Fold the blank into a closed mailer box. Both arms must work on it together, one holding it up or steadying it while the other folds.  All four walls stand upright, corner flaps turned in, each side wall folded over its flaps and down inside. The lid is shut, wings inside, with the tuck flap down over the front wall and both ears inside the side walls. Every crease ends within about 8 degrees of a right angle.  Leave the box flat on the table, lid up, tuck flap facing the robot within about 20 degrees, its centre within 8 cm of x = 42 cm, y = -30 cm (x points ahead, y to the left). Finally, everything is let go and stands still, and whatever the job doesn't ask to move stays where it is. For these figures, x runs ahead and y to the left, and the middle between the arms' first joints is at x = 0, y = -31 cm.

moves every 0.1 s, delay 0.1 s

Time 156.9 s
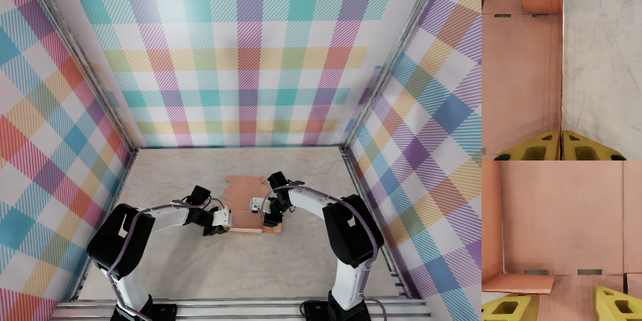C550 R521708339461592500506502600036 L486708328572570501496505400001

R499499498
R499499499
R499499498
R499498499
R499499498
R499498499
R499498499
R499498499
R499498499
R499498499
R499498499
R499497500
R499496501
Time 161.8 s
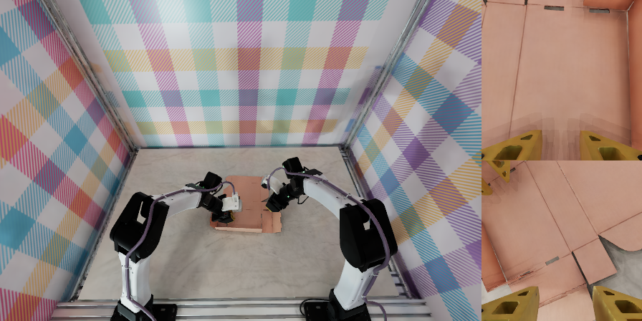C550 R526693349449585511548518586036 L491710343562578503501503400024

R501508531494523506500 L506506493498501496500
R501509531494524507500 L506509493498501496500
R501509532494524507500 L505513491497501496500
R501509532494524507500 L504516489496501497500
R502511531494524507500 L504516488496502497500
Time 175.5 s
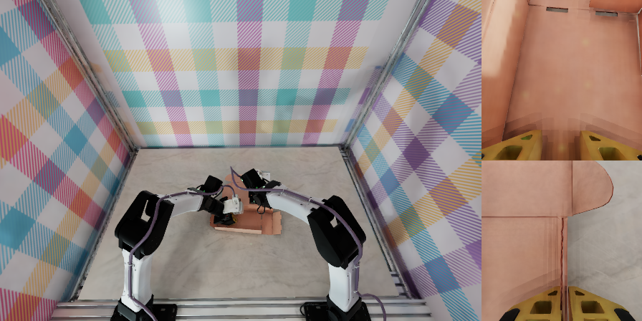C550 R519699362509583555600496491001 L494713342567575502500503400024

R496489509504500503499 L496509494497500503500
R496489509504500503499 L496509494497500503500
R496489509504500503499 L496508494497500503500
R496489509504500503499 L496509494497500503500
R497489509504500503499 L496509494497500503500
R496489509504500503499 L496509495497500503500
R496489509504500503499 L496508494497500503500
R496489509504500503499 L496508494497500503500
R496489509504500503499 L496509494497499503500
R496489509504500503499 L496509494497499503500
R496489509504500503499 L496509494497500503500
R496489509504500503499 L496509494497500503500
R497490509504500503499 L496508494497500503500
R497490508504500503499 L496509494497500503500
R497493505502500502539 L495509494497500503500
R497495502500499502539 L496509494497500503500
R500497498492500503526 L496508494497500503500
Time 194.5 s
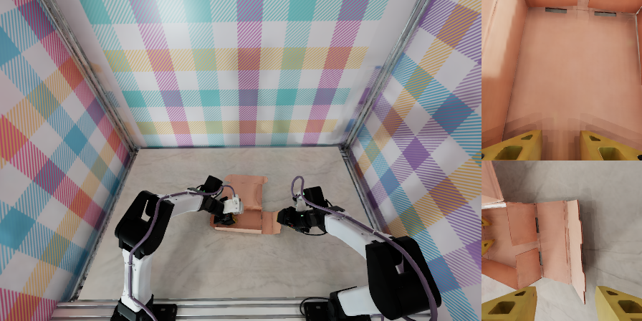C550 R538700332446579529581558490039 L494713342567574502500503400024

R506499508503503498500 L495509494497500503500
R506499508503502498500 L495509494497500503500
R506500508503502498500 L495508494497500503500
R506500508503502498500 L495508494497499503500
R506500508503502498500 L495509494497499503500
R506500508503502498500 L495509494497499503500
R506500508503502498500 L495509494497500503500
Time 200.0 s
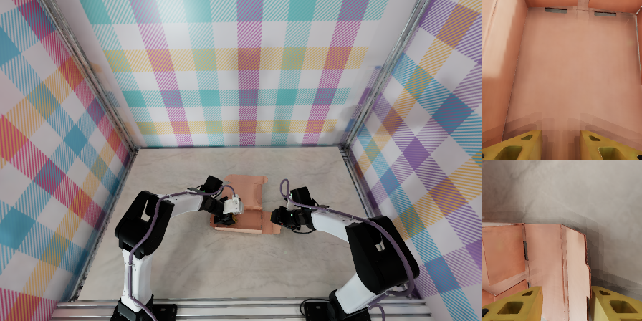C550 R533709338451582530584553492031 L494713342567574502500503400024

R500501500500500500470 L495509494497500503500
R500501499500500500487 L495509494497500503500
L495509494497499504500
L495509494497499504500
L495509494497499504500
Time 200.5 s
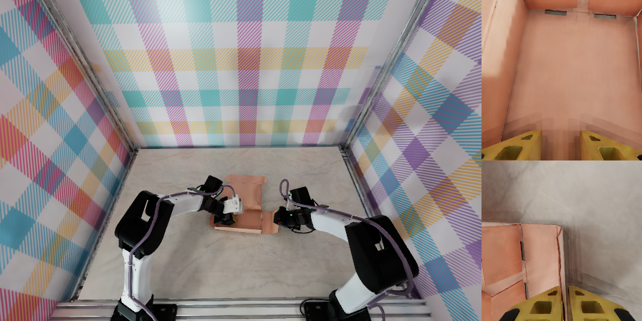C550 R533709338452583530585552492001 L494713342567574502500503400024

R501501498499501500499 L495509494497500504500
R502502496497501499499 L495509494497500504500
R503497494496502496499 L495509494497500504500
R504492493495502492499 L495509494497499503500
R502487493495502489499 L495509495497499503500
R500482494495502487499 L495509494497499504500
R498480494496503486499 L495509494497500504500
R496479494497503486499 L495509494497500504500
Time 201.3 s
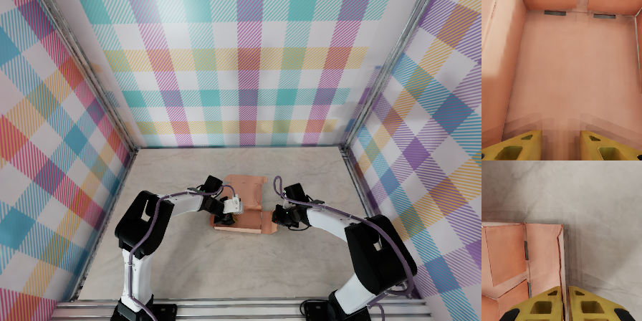C550 R532706339461588528590543493001 L494713342567574502500503400024

R497482494497503485499 L495509494497500504500
R495483494497503486499 L495509494497499504500
R494487495497503486499 L495509495497499504500
R497493495496503485499 L495508495498499503500
R503500495496503486499 L495508495498499503500
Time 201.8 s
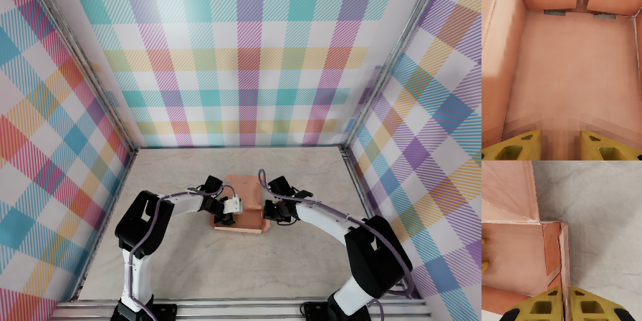C550 R525698339471591528594532493001 L494713342567574502500503400024

R505502496497502488499 L495508495498500504500
R506502496497502491500 L494509494497500504500
R505502497498502493499 L494508494497499504500
R502501497498502494499 L495508495498499503500
R502501498498502494499 L495508495498499503500
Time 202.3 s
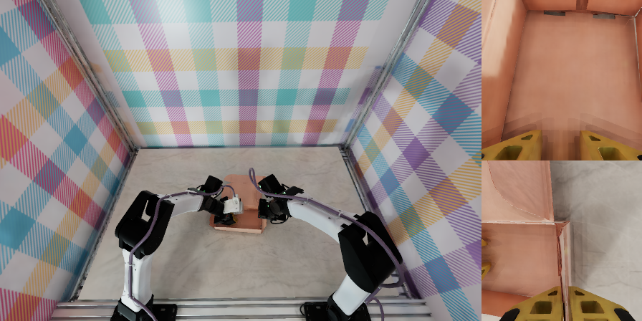C550 R521697339479594528597524493001 L494713342567574502500503400024

R500500499498501494500 L495508495498499504500
R503500498498501495500 L494509494497500504500
R506500498498502496499 L494509494497500504500
R507500498499502497499 L494508495498499504500
R507500498499502497500 L495508495498499504500
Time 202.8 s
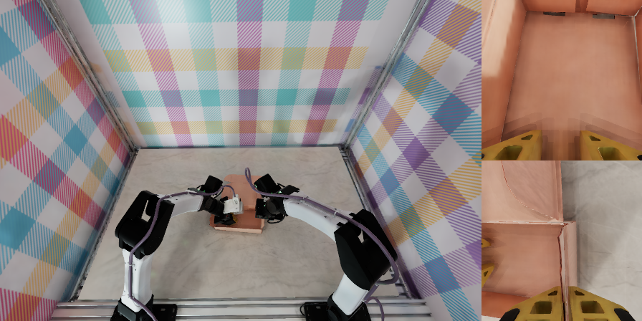C550 R519697340481594527597521493001 L494713342567574502500503400024

R507500498499502497499 L495508495498499504500
R507500498499502497500 L495508495498499504500
R506500498499502497500 L495508495498499504500
R507500498499502497500 L494508495498499504500
R506500498499501497500 L494508495498499504500
R505500498499501497499 L494508495498499504500
R505500498499501498500 L494508495498499504500
R505500498 L494508495498499504500
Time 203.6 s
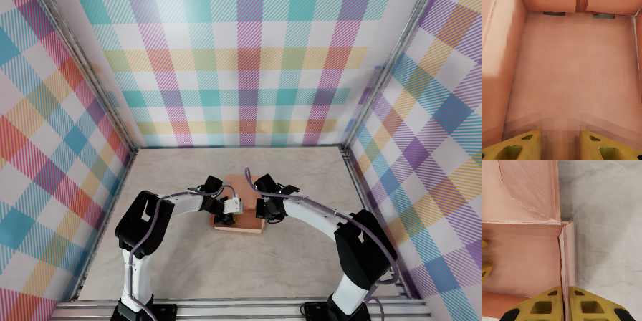C550 R520697340482595527598520493001 L494713342567574502500503400024

R504500498 L494508495498499504500
R504500498 L494508495498499504500
R504500498 L494508495497499504500
R504500498 L494509494497499504500
R504500498 L494508495498499504500
R504500498 L495508495498499504500
R504500499 L495508495498499504500
R503500499 L494508495498499504500
R503500499 L494508495498499504500
R503500499 L494508495498499504500
R503500500 L494508495498499504500
R503500499 L494508495498500504500
R502500499 L494508495498499504500
R502500499 L494508495498499504500
R502499500 L495508495498499504500
R500499500499501500535 L494508495498499504500
R499499500500500501535 L494508495498499504500
R493495501500499507525 L494508495498499504500
R487492502501498512500 L494508495498499504500
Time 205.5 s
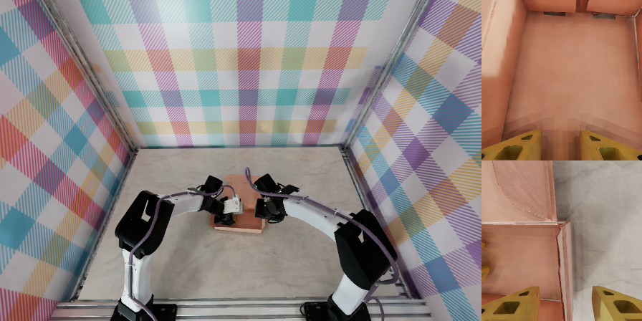C550 R520697340483595527598520491034 L494713342567574502500503400024

R485489501501498515500 L494508495498499504500
R482486501502498518500 L494508495498499504500
R480488502503498516500 L494508495498499504500
R476491501503498514500 L494508495498499504500
R472494501503498513500 L494508495497499504500
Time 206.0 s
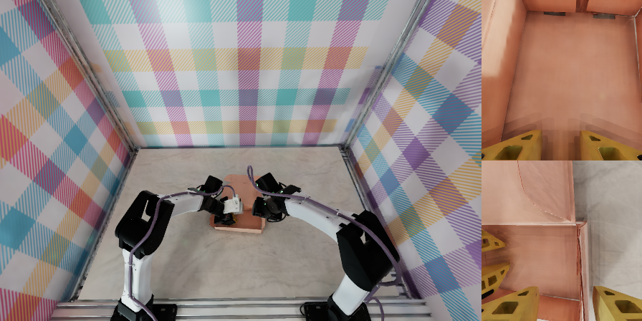C550 R517696340475593527595528490036 L494713342567574502500503400024

R478496500502498510500 L494508495497499504500
R482497498501497508500 L494508495498500504500
R487499497500496506500 L495508495498499504500
R490500497500496505500 L495508495498499504500
R490500497501496505500 L495508495498499503500
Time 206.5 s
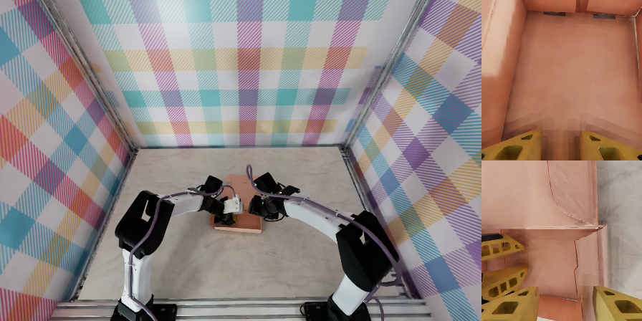C550 R513694341470590530593535489036 L494713342567574502500503400024

R490500498501496505500 L494508495498499504500
R490500498501496505500 L494508495498499504500
R491500497500496505500 L494509494497499504500
R491500496500496505500 L494508495497499504500
R491500496500496504500 L494508495498499504500
R491501497500496504500 L495508495498499504500
R491500497500496504500 L495508495498499504500
R491500497500496504500 L494508495498500504500
R491500497500496504500 L494508495498499504500
R491501497500496504500 L495508495498499504500
R491500497500496504500 L495508495498499503500
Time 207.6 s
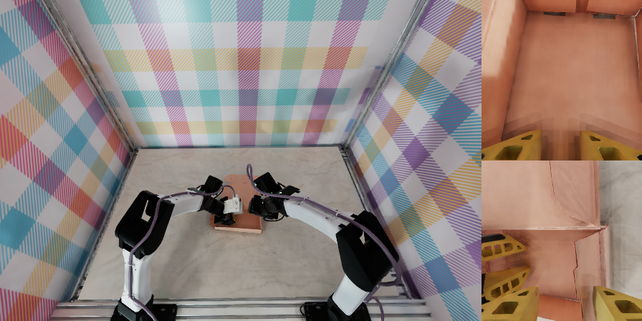C550 R513694341469590530593536488036 L494713342567574502500503400024

R492501497501496504500 L494508495498499504500
R493501497501496503500 L494508495498499504500
R493501497501496503500 L494509494497499504500
R494502497500496503500 L494508494497499504500
R495502497500496503500 L494508494497499504500
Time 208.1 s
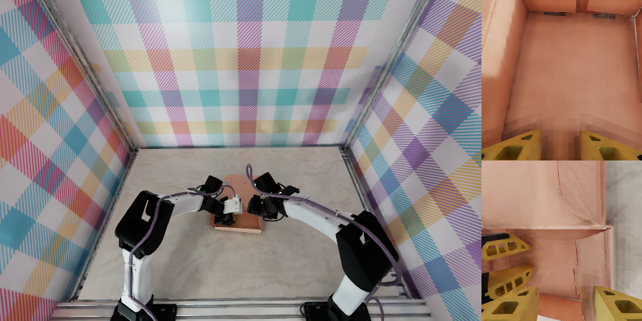C550 R512694341468590530592537489036 L494713342567574502500503400024

R495502497500497503500 L494508495498499504500
R495502497500497502500 L495508495498499504500
R496502497500497502500 L495508495498499504500
R496502497500497502500 L494508495498499504500
R498494493499497501500 L494508495498499504500
R501487490497497500500 L494508495498499504500
R501477490498497501500 L494508495498499504500
R498467493500497502500 L494508495498499504500
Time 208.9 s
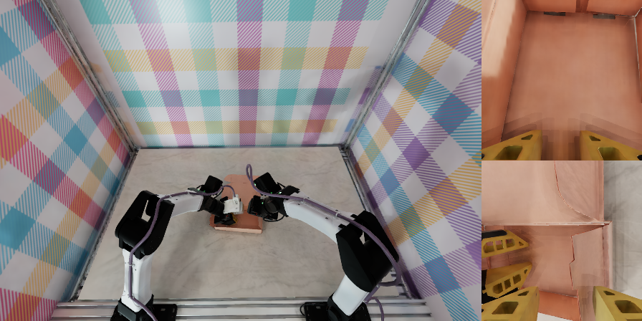C550 R513694340469591528593536488036 L494713342567574502500503400024

R496468497503497504500 L494508495498499504500
R495474499503497504500 L494508495498499504500
R497485496502497502500 L494508495498499504500
R499491495 L494508495498499504500
R513495494500497496500 L494508495497499504500
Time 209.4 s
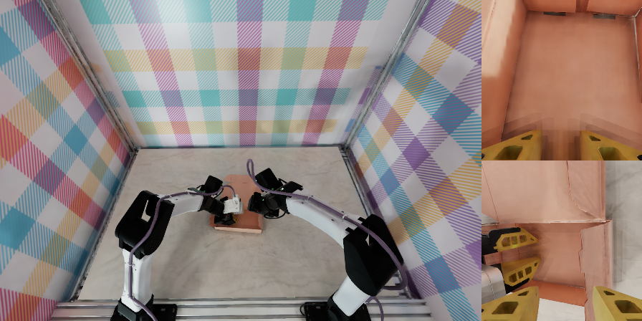C550 R513688340468590529592537489036 L494713342567574502500503400024

R524497493499496491500 L494508495497499504500
R528498493499496490500 L494508495498499504500
R530497496501495489500 L495508495498499504500
R529495500503495490500 L495508495498499504500
R526495501503495491500 L494508495498499504500
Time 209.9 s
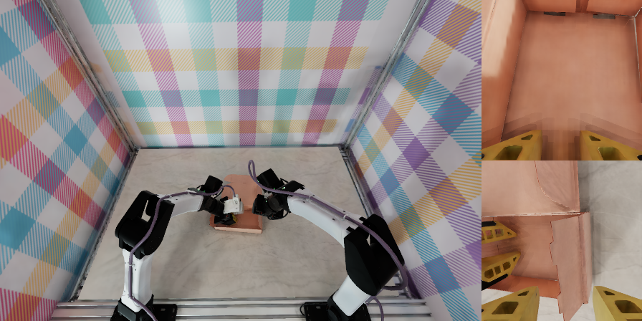C550 R518690339475593525595529489036 L494713342567574502500503400024

R522495500503495493500 L494508495498499504500
R516498498502495495500 L494508495498499504500
R510500497502496497500 L494508495498499504500
R507503496502496498500 L494508495498499504500
R506506496501496498500 L494508495498499504500
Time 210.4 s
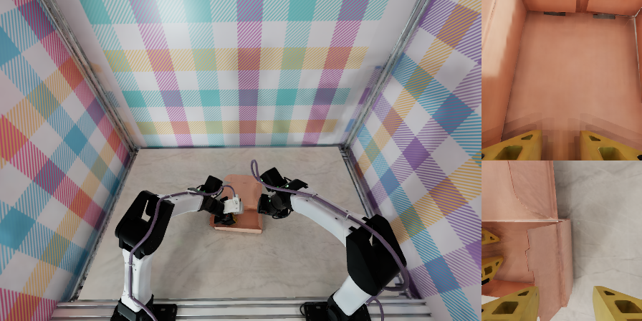C550 R522690340479594526597524491036 L494713342567574502500503400024

R504507497502496499500 L494508495498499504500
R502505499503496500500 L494508495498499504500
R502504500503497500500 L494508495498499504500
R502501500503497500500 L494508495497500504500
R502499501503497500500 L494508494497499504500
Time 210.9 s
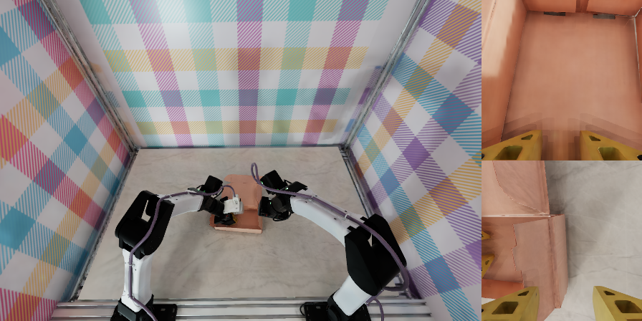C550 R523693338480595524597523491036 L494713342567574502500503400024

R503500500502497499500 L495508495498499504500
R503500500502497499500 L495508495498499504500
R503500500502497499500 L495508495498499504500
R503500500502497499500 L494508495498499504500
R503500500502497499500 L494508495498499504500
R503500500502497499500 L494508495498499504500
R503500500502497500500 L494508495498499504500
R502499500 L494508495498499504500
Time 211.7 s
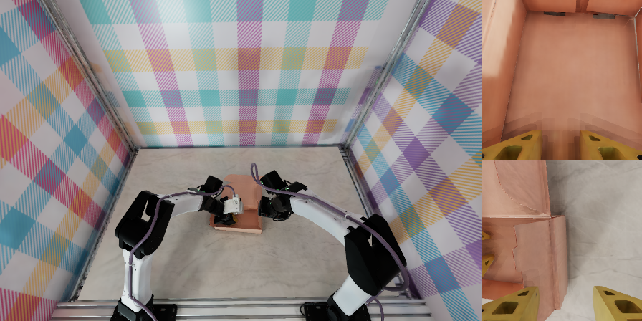C550 R523693338480595525597522492036 L494713342567574502500503400024

R501497501 L494508495498499504500
R500495502 L494508495498499504500
R500495501 L494508495498499504500
R501495501 L494508495498499504500
R501495501 L494508495497499504500
R500496501 L494508495497499504500
R501496501 L494508495498499504500
R501496501 L495508495498500504500
R501496501 L495508495498500504500
R501496501 L495508495498499504500
R501496501 L495508495498499503500
R500497501 L494508495498499503500
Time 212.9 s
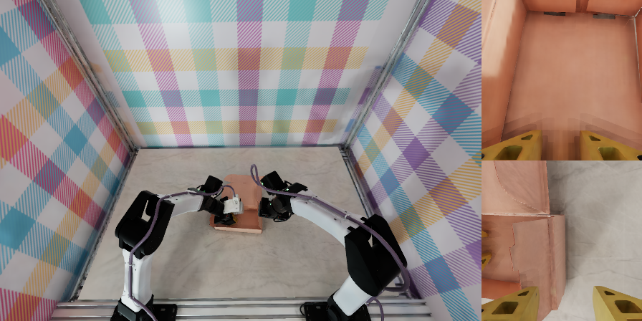C550 R523693338480595525597522494036 L494713342567574502500503400024

L494508495498499504500
L494509494497499504500
L494509494497499504500
L494508494497499504500
R497507501501500500500 L494508495498499504500
R495513504502500501500 L494508495498499504500
R490516503 L495508495498499504500
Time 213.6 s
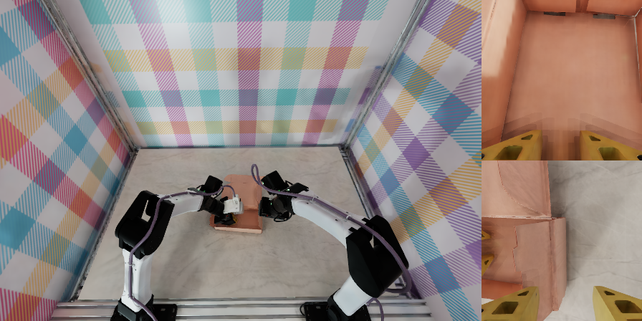C550 R523693339479594527597523494036 L494713342567574502500503400024

R486517503500501500500 L494508495498499504500
R481518503 L494508495498499504500
R478522500497501498500 L494508495498499504500
R482518501498502499500 L494508495498499504500
R487510504 L494508495498499504500
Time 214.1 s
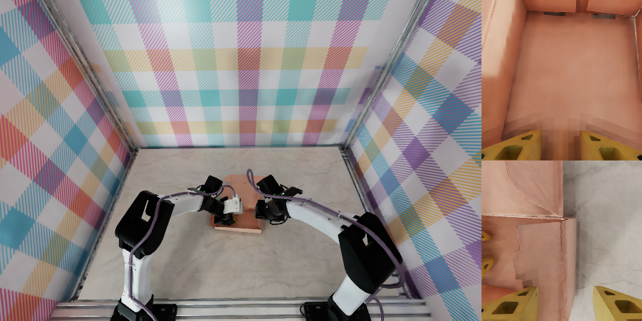C550 R519698338479594527597523497036 L494713342567574502500503400024

R491511508501503501500 L494508495498499504500
R492518509501503501500 L494508495498499504500
R496527505500503499500 L494508495497499504500
R502533499497503496500 L494508495497499504500
R505534496496503495500 L494508495498500504500
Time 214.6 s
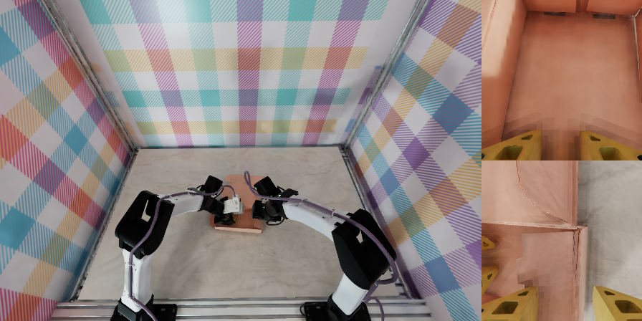C550 R517700340477593530597525497036 L494713342567574502500503400024

R507527495496503488500 L495508495498499504500
R508522495496503484500 L495508495498499504500
R508518494496503483500 L495508495498499504500
R503513497496503483500 L494508495498499504500
R500510499496503484500 L494508495498499504500
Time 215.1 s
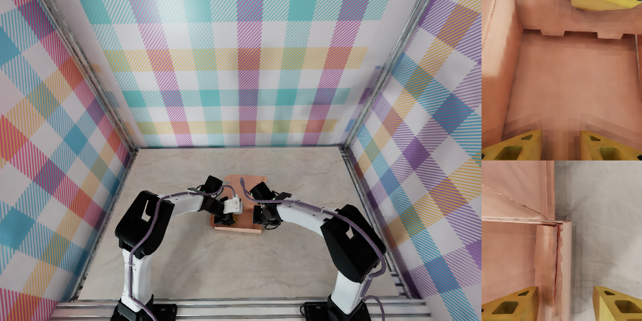C550 R519707339488595528599513496036 L494713342567574502500503400024

R499509499496503486500 L494508495498499504500
R499510497496503490500 L494508495498499504500
R500509496496503494500 L494508495498499504500
R500509497497503496500 L494508495498499504500
R499508497497503497500 L494508495498499504500
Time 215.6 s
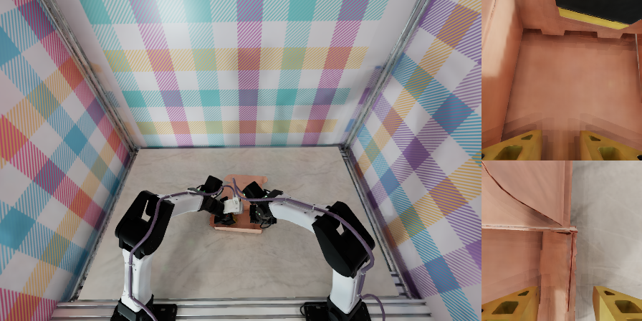C550 R517707340496596528600505496036 L494713342567574502500503400024

R499509497497503497500 L494508495498499504500
R499508497497502497500 L494508495498499504500
R499508497497502497464 L494508495498499504500
R499509497497502497464 L494508495498499504500
R499508497497502497483 L494508495498499504500
R495509496497501499494 L494508495498499504500
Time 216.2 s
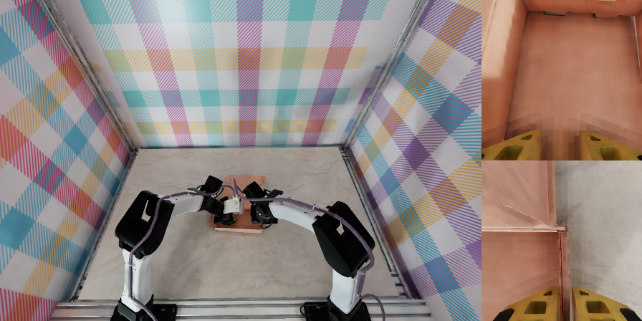C550 R519707340499596528600503495006 L494713342567574502500503400024

R495509496496501499494 L494508495498499504500
R495509496496501499494 L494508495497499504500
R495509496496501499494 L494508495497499504500
R495509496496501499494 L494508495498499504500
R495509496496501499494 L495508495498499504500
R495508496497501499494 L495508495498499504500
R496508497 L494508495498499504500
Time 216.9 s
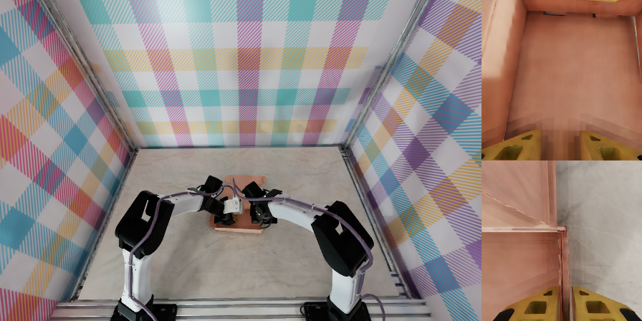C550 R519707340500596528600501495006 L494713342567574502500503400024

R496508497 L494508495498499504500
R496508497 L494508495498499504500
R496508497 L494508495498499504500
R496508497 L494508495498499504500
R496508497 L494508495498499504500
R496508497 L494508495498499504500
R496508497 L494508495498499504500
R496508497 L494508495498499504500
R496508497 L494508495498499504500
R496508497 L488496489495500505500
R496508497 L483483484492500506500
R496508497 L479469483493499506500
R496508497 L477455484494500505500
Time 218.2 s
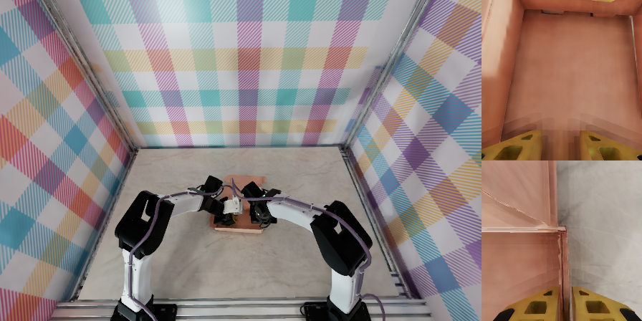C550 R519707340501596527600500494006 L493713341566575500500500400024

R496508497 L481441492499500502500
R497508497 L484430503504500499500
R498508498 L486443506505499499500
R498508498 L488459508505499500500
R498508498 L480472498505500509516
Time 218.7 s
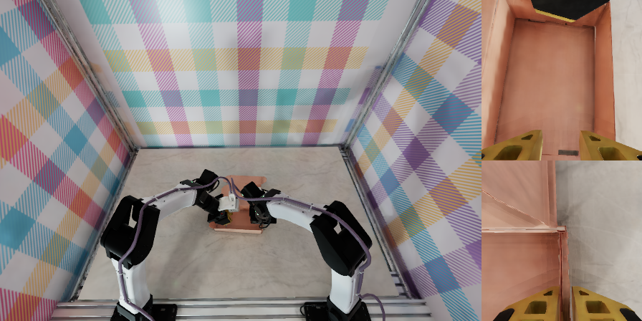C550 R518707340501596527600500494006 L488702337562578496499495400024

R498508498 L471475490505502517516
R498508498 L466472487507504522509
R498508498 L466469486509505523500
R498508498 L476476488511506522500
R498508498 L486486488511507520500
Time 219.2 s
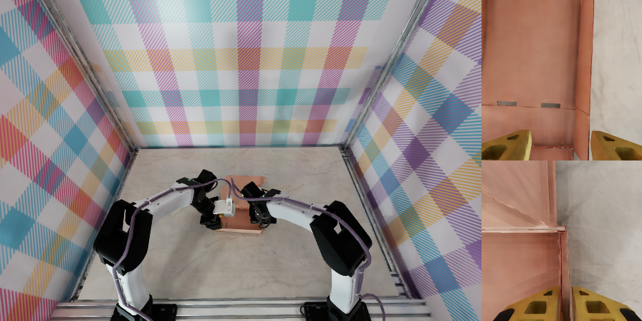C550 R518707340501596527600500494006 L480702333546589495499495400039

R498508498 L496499495510505514500
R498508498 L499507501508503509500
R498508498 L497505504507500505500
R498508498 L499508507506499503500
R498508498 L501511507505499502500
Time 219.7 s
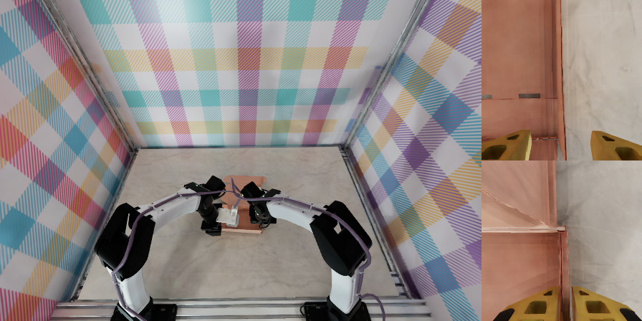C550 R518707340501596527600500494006 L478705328528596498491500400039

R498508498 L502513506504499502500
R498508498 L502510506503499502500
R498508498 L502506506503498501500
R498508498 L503502507503498499500
R498508498 L502501506503498499500
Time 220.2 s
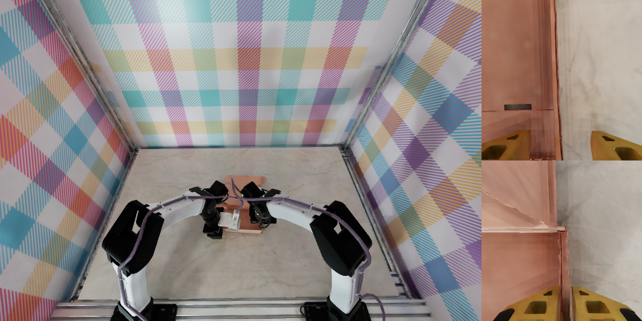C550 R518707340501596527600500494006 L478712327524597497490500401039

R498508498 L501501504503498499500
R498508498 L500502503
R498508498 L500502503502499499500
R498508498 L501500504
R498508498 L501499505
